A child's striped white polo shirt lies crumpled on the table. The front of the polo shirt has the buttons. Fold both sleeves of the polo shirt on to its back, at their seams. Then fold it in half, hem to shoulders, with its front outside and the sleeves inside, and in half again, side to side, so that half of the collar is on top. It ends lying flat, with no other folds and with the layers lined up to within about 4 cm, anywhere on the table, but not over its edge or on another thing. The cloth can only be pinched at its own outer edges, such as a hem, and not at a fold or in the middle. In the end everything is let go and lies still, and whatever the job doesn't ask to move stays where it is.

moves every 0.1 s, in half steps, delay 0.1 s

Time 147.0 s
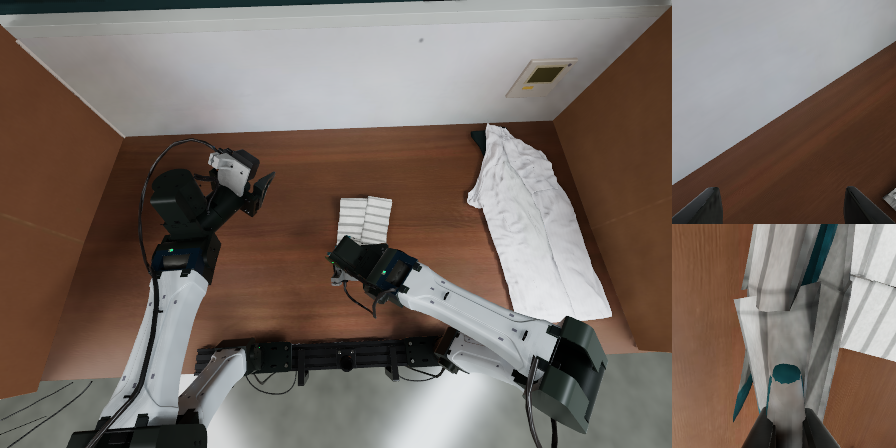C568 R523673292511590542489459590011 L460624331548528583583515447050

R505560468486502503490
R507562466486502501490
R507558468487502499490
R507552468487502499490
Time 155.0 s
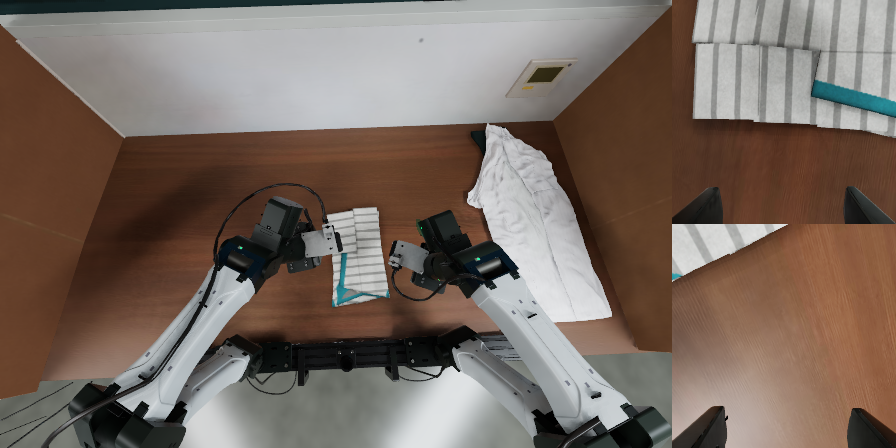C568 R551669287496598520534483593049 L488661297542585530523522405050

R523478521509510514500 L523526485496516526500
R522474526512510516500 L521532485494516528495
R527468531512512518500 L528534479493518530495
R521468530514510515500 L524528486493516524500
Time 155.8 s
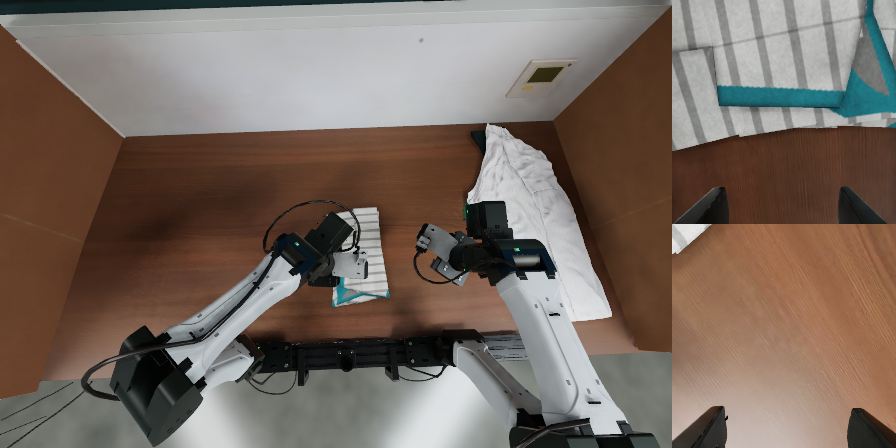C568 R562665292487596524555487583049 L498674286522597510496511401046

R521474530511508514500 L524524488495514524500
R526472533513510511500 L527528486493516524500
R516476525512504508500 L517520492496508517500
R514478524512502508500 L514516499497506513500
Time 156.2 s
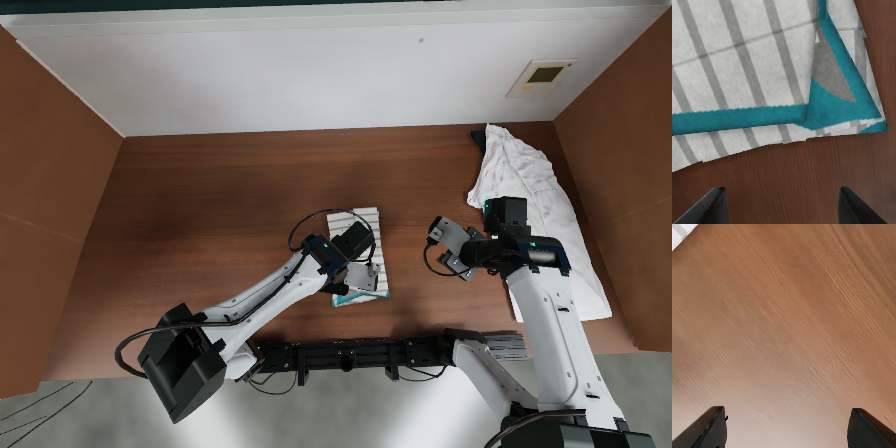C568 R566664294483595526562490578049 L502680281511599503485505401046

R514478524512504508500 L514512499499506513500
R515478523512504506500 L518516496497506513500
R513478522512502506500 L513516495497506513500
R511480522511502504500 L512512499498504511500
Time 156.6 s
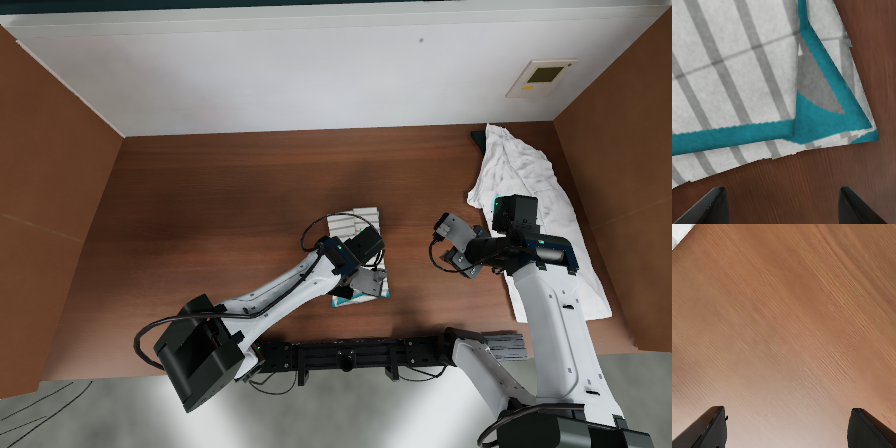C568 R568663296481594528566491575049 L504682279506600501480502402046

R511480522511502504500 L510510500498504511500
R513480522511502504500 L512510499498504511500
R515480521511504504500 L512512499498504511500
R510482518511500502500 L509508502498502509500
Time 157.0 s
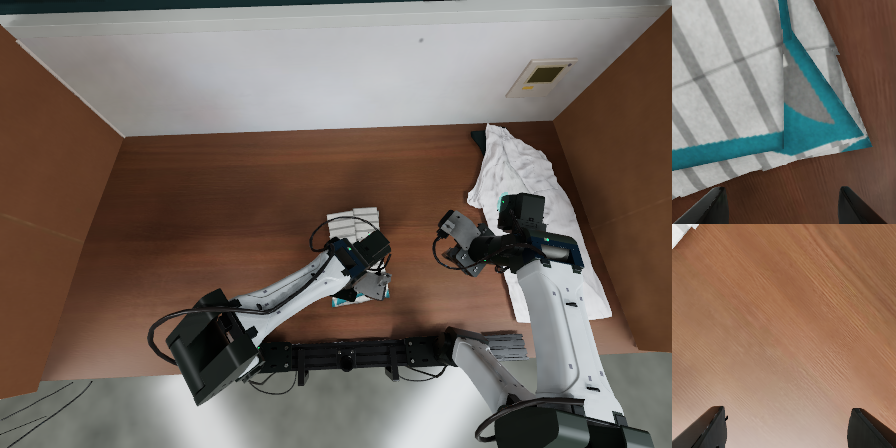C568 R570662297479593529568493573049 L506684277502600499477499403046

R508482517511498502500 L505504505500500508500
R506482517510498500500 L504502507
R505484515510498500500 L504502509
R505484515510498500500 L502502510
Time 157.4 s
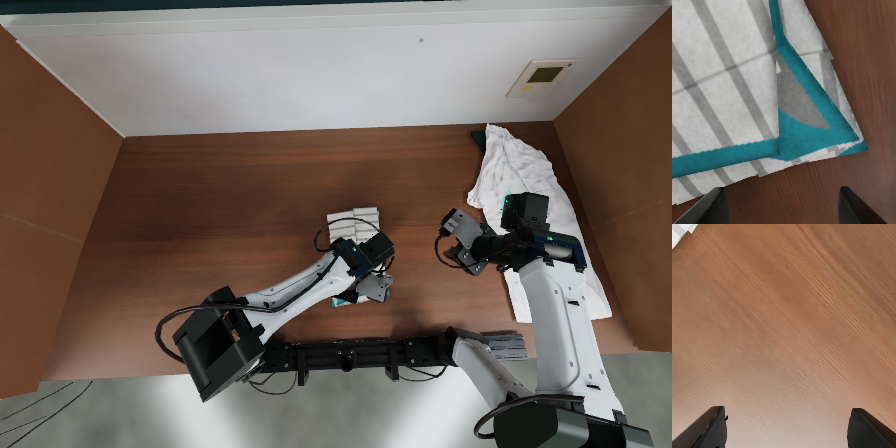C568 R570662297478593529569493572049 L506685277500600498476498403046

R505484515510498500500 L502502510
R505486511508498498500 L501502506
R501492506
R501496504
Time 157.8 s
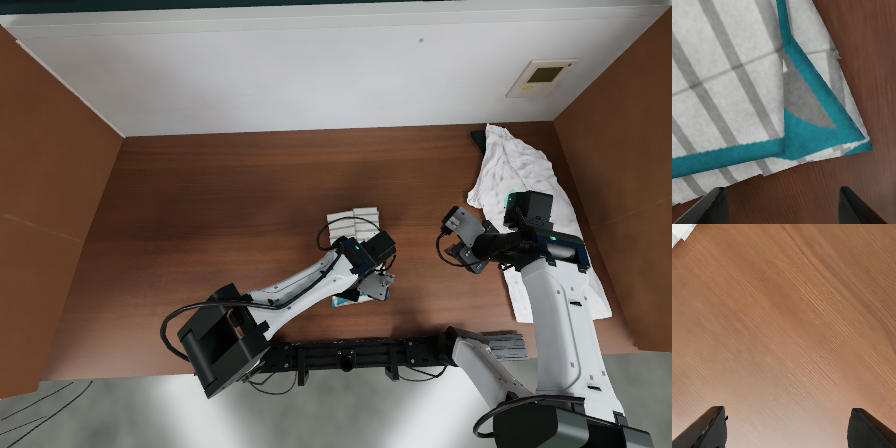C568 R571660299478592532568491572049 L507685278498600498476498403046

hold
hold
hold
L504522499500502500492
L506540501500502500492
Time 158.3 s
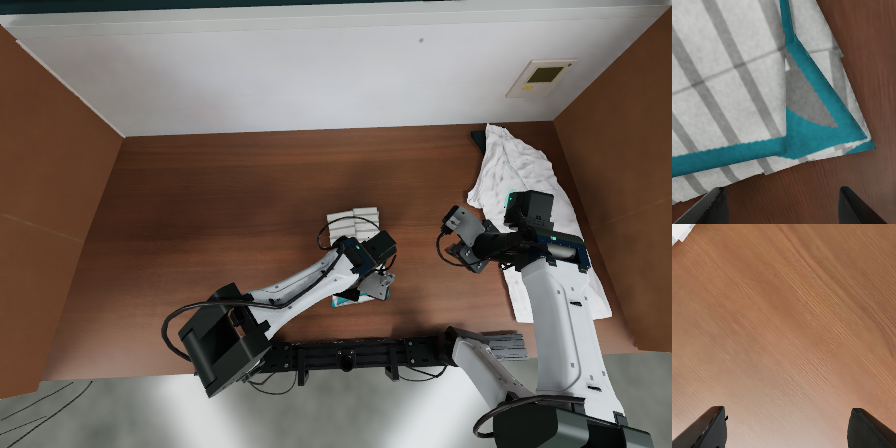C568 R571660299478592533568490573049 L507685278498600498477498403044

L504552499
L492544494
L487542489497502505494
L490540492497502503494
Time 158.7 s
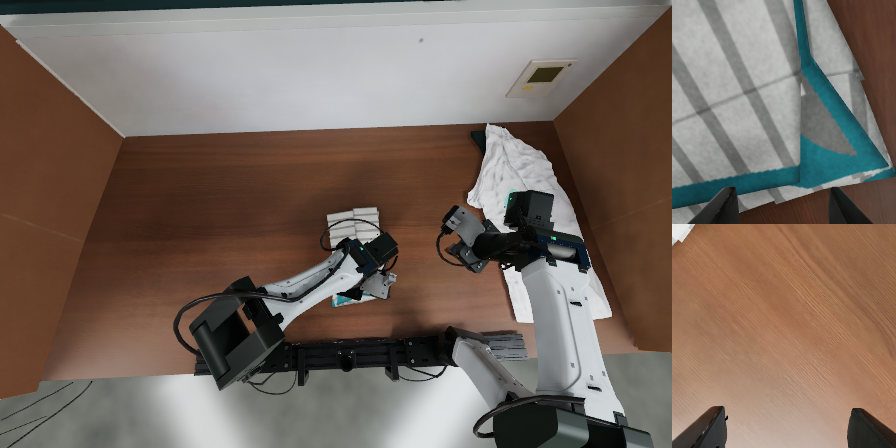C568 R571660299478592533568490573049 L509690279499600499476499403037

L490540490
L487538489497502503500
L487534489
L487532489
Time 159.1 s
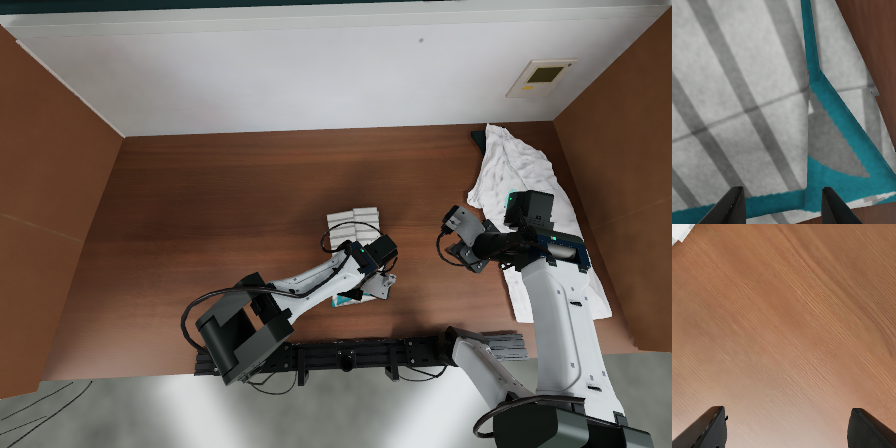C568 R571660299478592533568490573049 L510694280499600500476500403033

L487532489495504505500
L487534489495504505500
L487528489
L487520489
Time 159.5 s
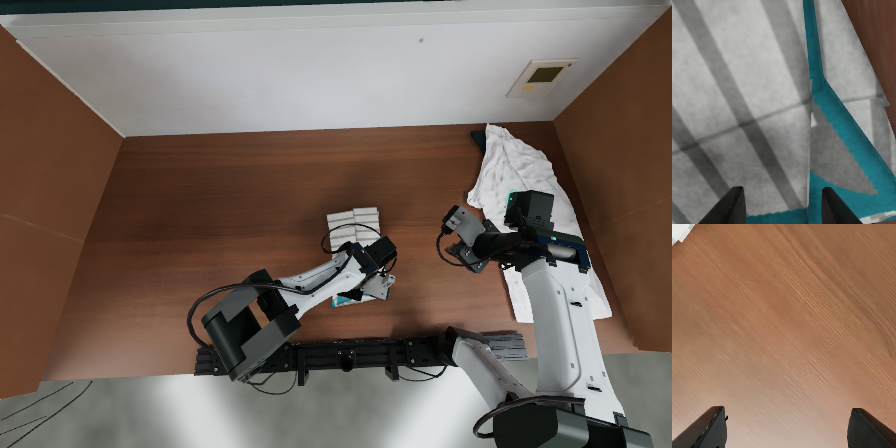C568 R571660299479592533568490573049 L510697280498600499476499403033

L487514489
L487514489
L487514489
L490512490
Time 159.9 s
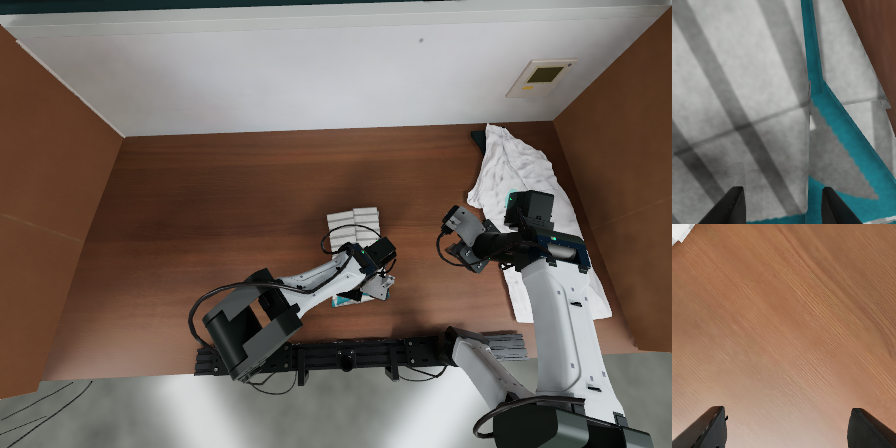C568 R571660299479592533568490573049 L509698279498600499476498403033

L495506495
hold
hold
L500500498500500498468
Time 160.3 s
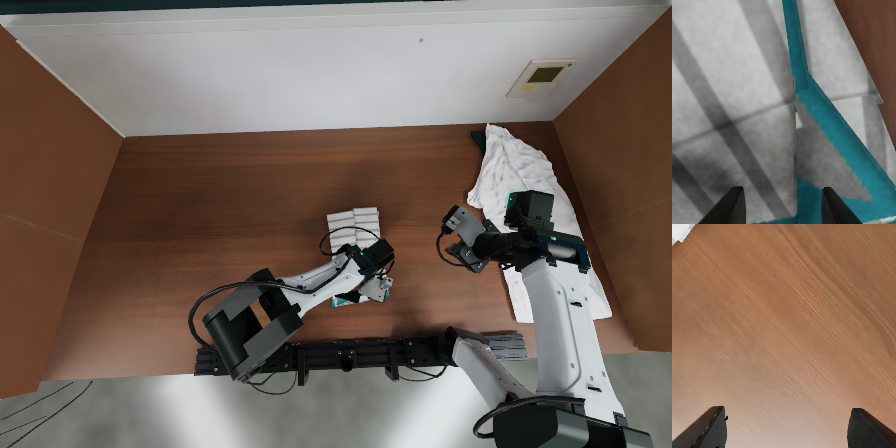C568 R571660299479592533568490573049 L508699278497600498475497403033

L500500498500500498468
L500498500500500500490
L502496502500500498489
L504496501500500498490
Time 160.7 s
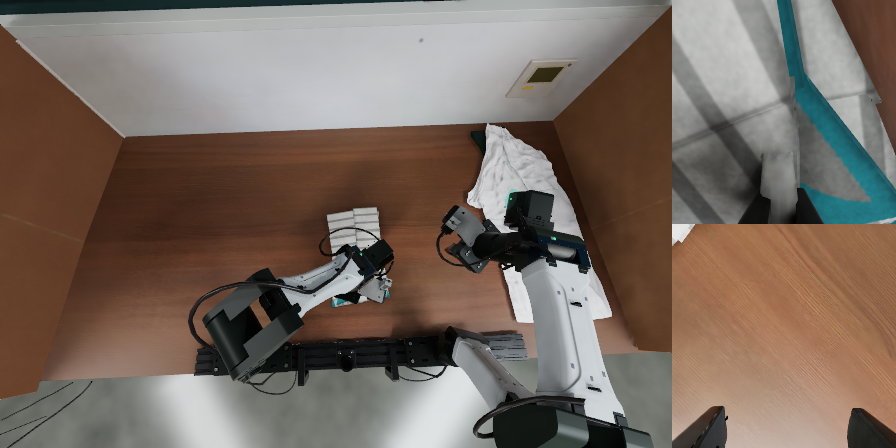C568 R571660299479592533568490573049 L508700278497600498474497403011

L504496501
L504496501
L502496502
L502496502
L502496502
L502498502
L502498502
L502498502
L503498503
L503498503
L503498503
L502498502
L502498502
hold
L502498502
L502498502
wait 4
L495472513502496502490
L489444525503492505490
L487422534504492507490
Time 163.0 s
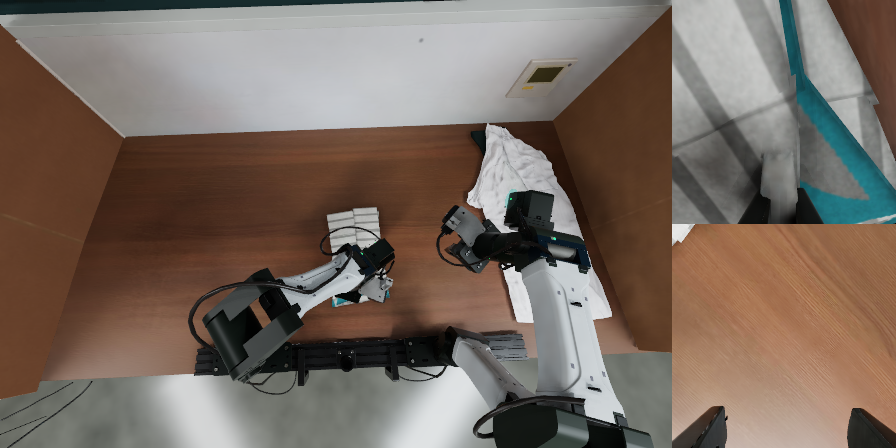C568 R571660299479592533568490572049 L508698278496600497474496403012

L490438535507492503490
L485438542511490502490
R498498500 L477434542510490506490
L474422549512490506490
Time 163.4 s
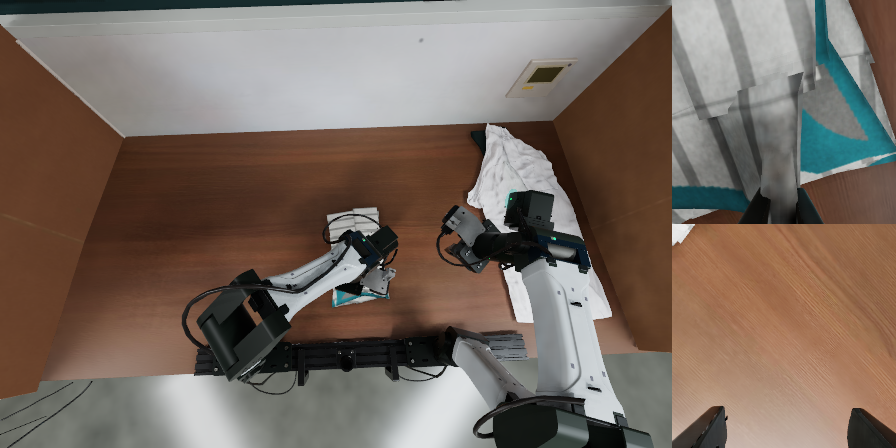C568 R571660299479592533568490572049 L507688282494600496478495403012

L481440543513492503490
R498498500502500502500 L477440544513492503490
R497496503 L469438546513492505490
R495494503503500503500 L468426557515492505490
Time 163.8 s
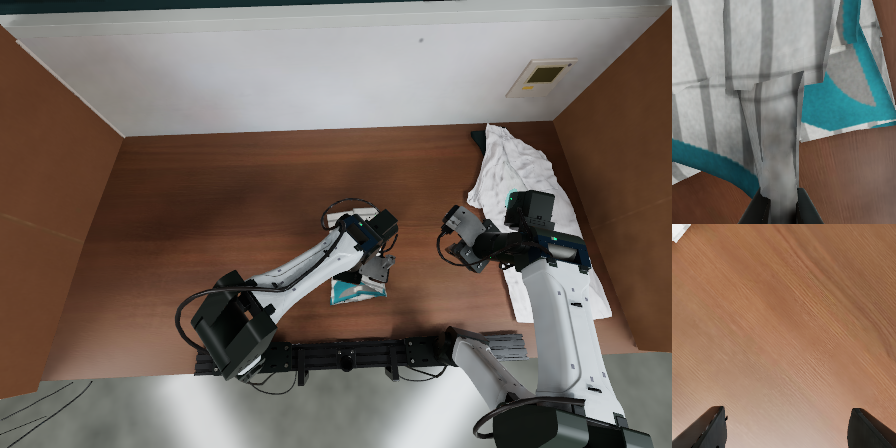C568 R571660299479592533568489572049 L505678287493600499482497402012

R495498503 L474444547515494503490
R493496506503500505500 L472444547515494503490
R491494506504500507500 L466440549515494505490
R489492507504500507500 L462428560517492504490
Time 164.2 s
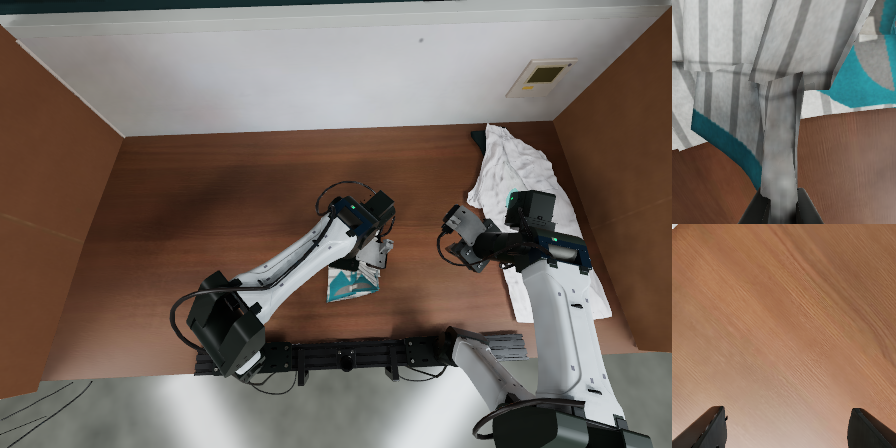C568 R571659300479592534568488572049 L503669294493600503486502401012

R489492505504500507500 L470448548515494505490
R487490507504500507500 L469450546515496505490
R487490507506500509500 L464446547514494507490
R485490507506500509500 L460434560516492507490
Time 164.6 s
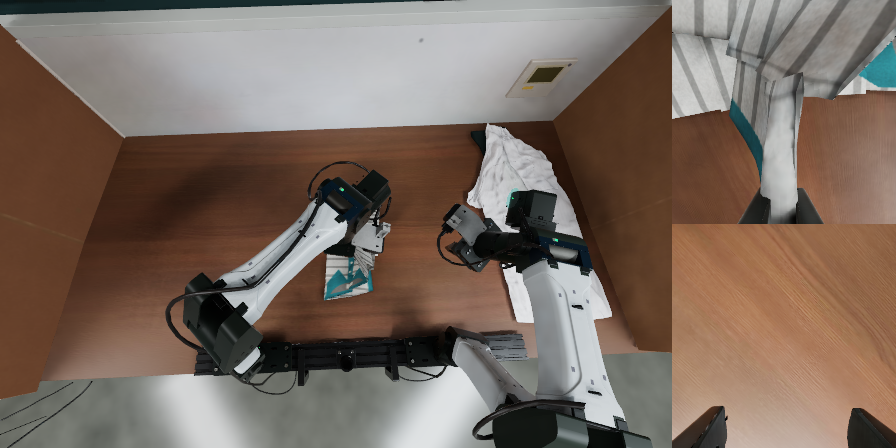C568 R571658301479591536568488572049 L500658302493599510490509401012

R484492504504498509500 L468456548512494508490
R483492506505498511500 L467464546512496509490
R479488509507498511500 L464466547511498514490
R478486511507500513500 L460454560518496514490
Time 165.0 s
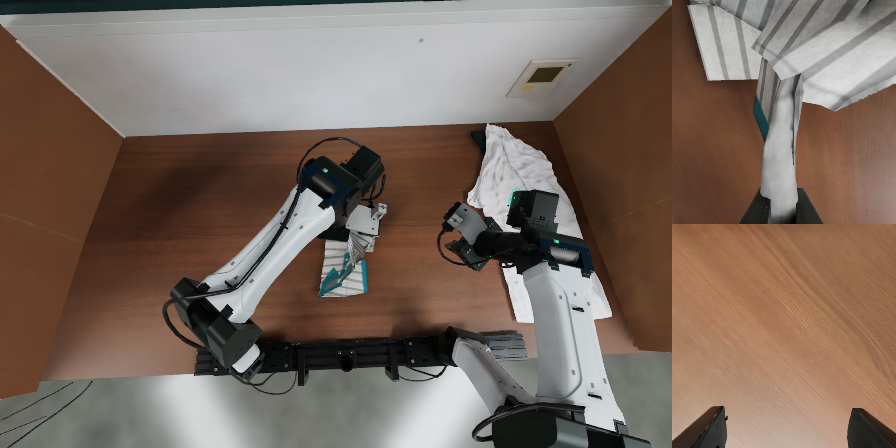C568 R570657301477589538569487572049 L497649308494598517492517402012

R479488507505500511500 L466468549513496513490
R478484511507498513500 L464468547516498515490
R474480514511498514500 L460464550519500518490
R471474517514498515500 L454452560523500519490
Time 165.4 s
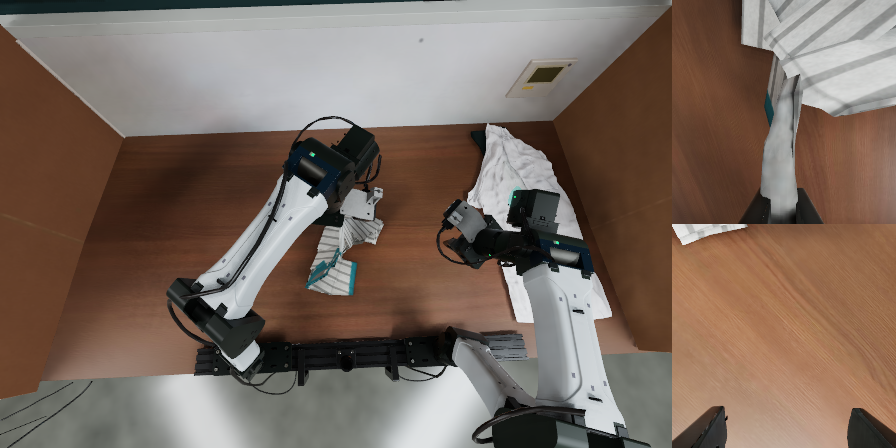C568 R569656303475587542569486571049 L494640314492596526493525404012

R474482510509498514500 L459468546516498517490
R470480511508498517500 L460468548519500518490
R469478515510498518500 L458462551523502521490
R465474518513498520500 L455456555526502523490
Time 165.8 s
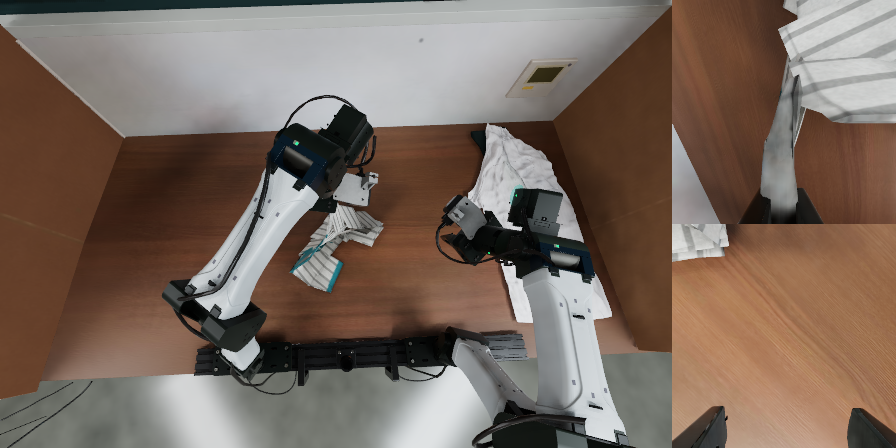C568 R566652305472583548570484570049 L490631321490592537491536407012

R465470518515498521500 L452448560530502524490
R463472517513498522500 L451444564532502524490
R464476512511498520500 L453448562530502524490
R462480513509498523500 L452444558530502524490
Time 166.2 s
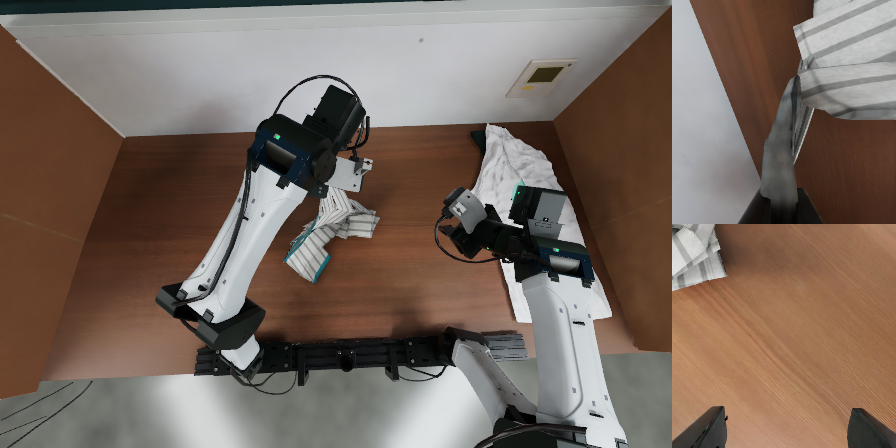C568 R562646310466575557571481568049 L485620330486583554485552416012

R462480513509498523500 L452440558530502524490
R463484510507496521500 L452442552528502522490
R463488508507496521500 L451436548530502522490
R463488510509496523500 L450430542531502520490
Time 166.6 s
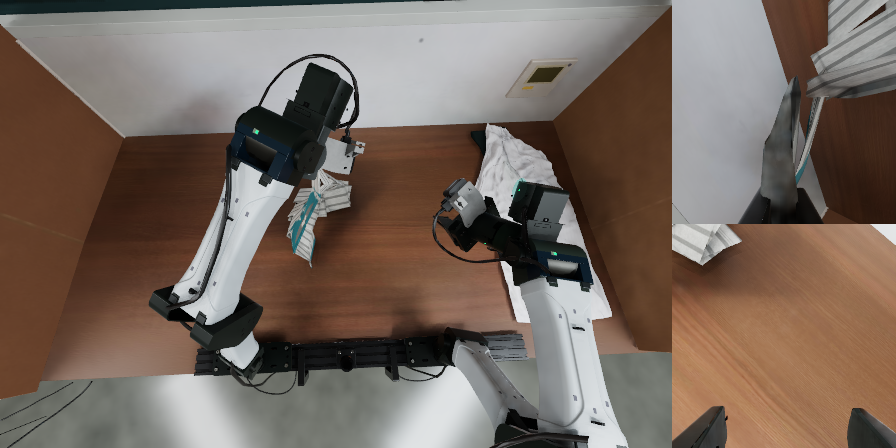C568 R559641314462567563572478566049 L482612337484573566480563425012

R464492506505498521500 L450428534531500518490
R462502503501496522500 L447416520532500515490
R462504506503496524500 L445408512534502513490
R464506506503496522500 L446414508532500513490
